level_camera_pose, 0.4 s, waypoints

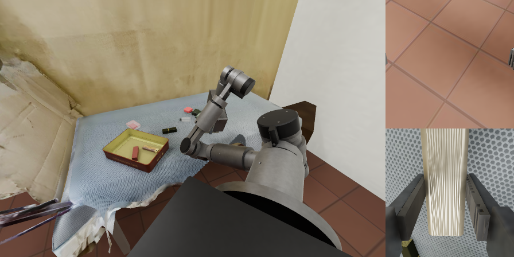R 83 458 635, -9 94 32, 9 33 -94, 27. L -639 764 -131, -63 69 36, 50 1 86, 92. Base. Head -59 35. Camera 536, 0 58 81, 100 0 0
R521614409491594532509533406027 L340691217437569536550501586092 B500500500 E500500

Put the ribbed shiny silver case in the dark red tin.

R511613413490593536524537410000 B500500499 E501500
